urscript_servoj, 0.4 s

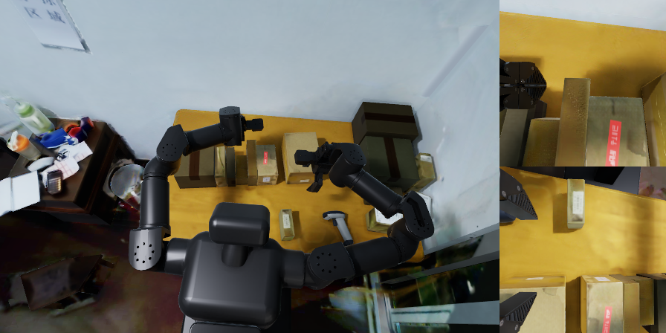R joints -88 -73 84 -123 -17 44 81, 409 -252 192, -3 20 -98, 99 14 -1, 108. L joints -101 12 -107 -70 40 62 -42, 615 60 138, 31 2 -95, -94 -16 -31, 0. Camera -137 -35 1259, 48 2 -88, 9 -100 2
servoj([-1.5416, -1.2806, 1.4660, -2.1531, -0.2997, 0.7610, 1.4211]) # right
rq_move(0) # right
servoj([-1.7660, 0.2165, -1.8697, -1.2199, 0.7002, 1.0786, -0.7401]) # left
rq_move(255) # left

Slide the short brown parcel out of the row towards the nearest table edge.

servoj([-1.5379, -1.2862, 1.4629, -2.1461, -0.3018, 0.7515, 1.4188]) # right
servoj([-1.7482, 0.1548, -1.8865, -1.1149, 0.6243, 1.0271, -0.8299]) # left
